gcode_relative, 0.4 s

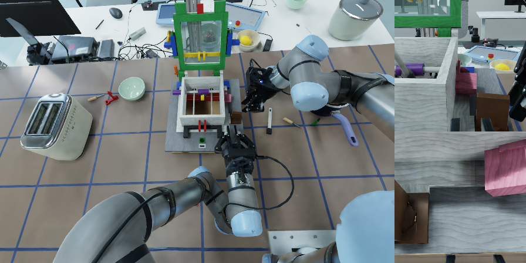R 579 -192 150, 1 42 -91, 100 -4 -1, 32. L 452 -120 203, 98 1 -21, 1 -100 3, 20. Camera 182 -28 795, 41 4 -91, -2 -100 -6

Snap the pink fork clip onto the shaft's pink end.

T1 G91 G1 X0.5 Y8.3 Z0.3 A0.0 B0.0 C0.0 S31.5
T2 G91 G1 X0.0 Y0.0 Z0.0 A0.0 B0.0 C0.0 S18.8
